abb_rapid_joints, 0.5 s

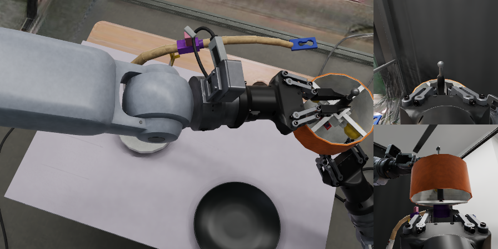R joints -57 67 20 78 52 31 -67, 496 -114 328, 45 71 54, 83 -56 5, 32. L joints 124 49 -80 -117 -94 -12 -6, 485 -115 442, 42 -87 -26, -91 -41 -9, 15. Camera 156 30 983, 37 12 -92, 32 -95 0
T_ROB_R: MoveAbsJ [-57.3,67.2,20.3,78.4,51.9,30.7,-66.8], vmax, fine, tool0;
T_ROB_R: g_MoveTo 32.1;
T_ROB_L: MoveAbsJ [124.0,49.2,-80.2,-117.3,-93.8,-11.7,-6.4], vmax, fine, tool0;
T_ROB_L: g_MoveTo 14.6;

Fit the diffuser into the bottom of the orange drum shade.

T_ROB_R: MoveAbsJ [-62.3,56.9,22.7,93.0,43.0,15.7,-54.9], vmax, fine, tool0;
T_ROB_R: g_MoveTo 0.0;
T_ROB_L: MoveAbsJ [124.0,49.2,-80.2,-117.4,-93.7,-11.9,-6.4], vmax, fine, tool0;
T_ROB_L: g_MoveTo 0.0;
